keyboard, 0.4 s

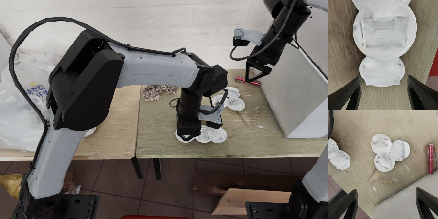R 265 378 450, -15 99 8, 54 1 84, 80. L 62 521 331, -1 100 0, -1 -1 -100, 64. Camera 552, -1 78 62, 100 2 0

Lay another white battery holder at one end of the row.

R> a2 f27 w15 k5 e21 l1 L> a52 r60 w4 i1 q3 l8 z34
